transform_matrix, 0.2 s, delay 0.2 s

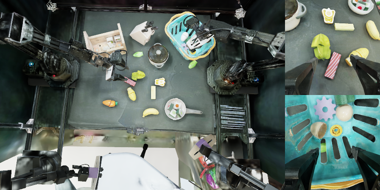R 140 -286 102, 9 -4 -100, 56 -82 8, 58. L -25 87 93, -15 -80 -59, -98 3 21, 58. Camera -317 -1 994, 20 0 -98, 4 -100 1
right matrix: 0.821 0.565 0.085 0.140 0.569 -0.821 -0.044 -0.286 0.045 0.084 -0.995 0.102; gripper: 0.058
left matrix: 0.146 -0.977 -0.153 -0.025 -0.604 0.034 -0.796 0.087 0.783 0.208 -0.586 0.093; gripper: 0.058

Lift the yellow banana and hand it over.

right matrix: 0.821 0.562 0.096 0.146 0.567 -0.823 -0.029 -0.298 0.063 0.078 -0.995 0.180
left matrix: 0.205 -0.973 -0.102 -0.127 -0.770 -0.096 -0.631 0.037 0.604 0.208 -0.769 0.105
